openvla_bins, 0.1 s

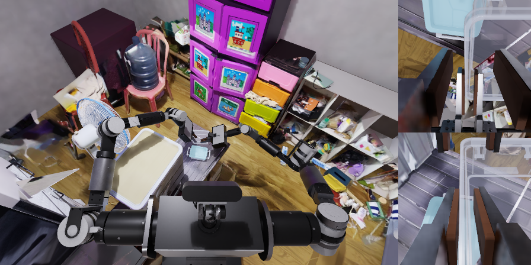R 23 56 1382, -85 26 45, 5 -83 56, 9. L -25 42 1369, 46 52 72, 5 -83 56, 27. Camera 1333, 1 -56 -83

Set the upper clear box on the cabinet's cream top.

128 128 128 128 128 128 0 128 127 127 128 128 128 95
